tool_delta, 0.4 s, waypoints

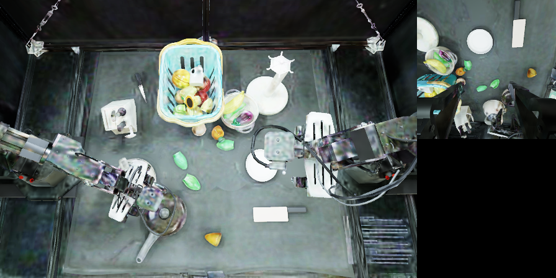R 186 611 149, -21 97 12, -7 11 -99, 61. L -157 815 95, 41 90 -17, 38 0 93, 49. Camera 910, 1 95 31, 100 -1 0

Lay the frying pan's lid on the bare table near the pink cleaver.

R500500464491509494500 L498500499500499500499
